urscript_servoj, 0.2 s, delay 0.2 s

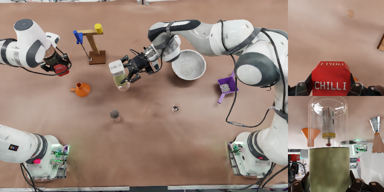R joints 31 43 18 -98 84 122 41, 338 140 165, -46 85 -26, -87 -48 -1, 68. L joints -18 -4 7 -152 0 148 -34, 409 458 121, -2 0 -100, 41 -91 -1, 62. Camera -82 9 1055, 33 0 -94, -1 -100 -1
servoj([0.5428, 0.7456, 0.3126, -1.7034, 1.4587, 2.1226, 0.7227]) # right
rq_move(50) # right
servoj([-0.3129, -0.0695, 0.1286, -2.6521, -0.0018, 2.5877, -0.5993]) # left
rq_move(70) # left

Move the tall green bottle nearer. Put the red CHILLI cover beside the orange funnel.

servoj([0.5375, 0.7971, 0.3176, -1.6725, 1.4524, 2.0816, 0.7114]) # right
rq_move(171) # right
servoj([-0.2832, 0.1258, 0.1298, -2.6638, -0.0717, 2.8107, -0.4973]) # left
rq_move(192) # left
